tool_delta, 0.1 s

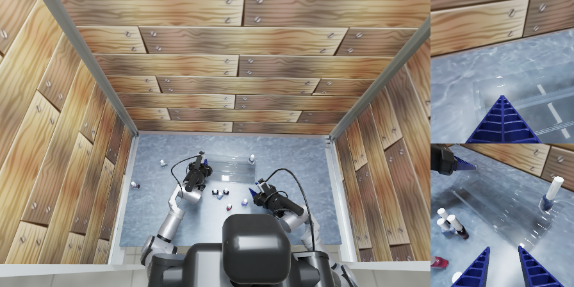R 167 1178 351, -53 53 66, 78 0 63, 41. L -76 1216 512, 26 51 82, 95 0 -31, 0. Camera 1302, -2 89 45, 100 2 0

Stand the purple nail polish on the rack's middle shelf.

R484471488495497504501 L496499500500499500500
